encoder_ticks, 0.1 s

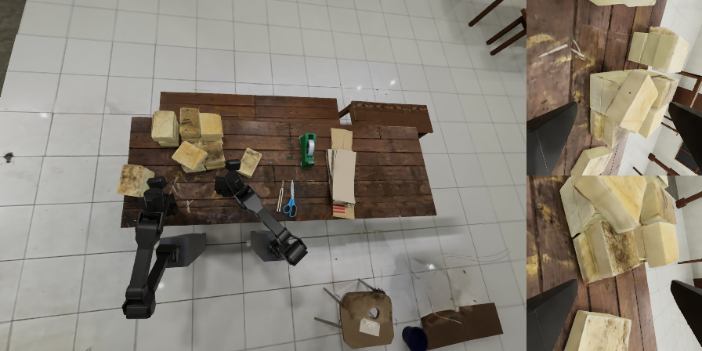R joints 38 89 65 -13 7 -57, 369 6 187, 69 39 -61, 70 -14 70, 86. L joints -5 54 49 -38 -5 -104, 290 248 203, 73 2 -69, 67 19 72, 86. Camera 112 -21 1135, 24 -15 -96, -4 -99 15
2484,3063,2785,1898,2127,1401,86,1997,2667,2608,1613,1996,863,86

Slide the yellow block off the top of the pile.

2536,3138,2819,1945,2146,1274,86,2145,2639,2670,1509,2032,867,86
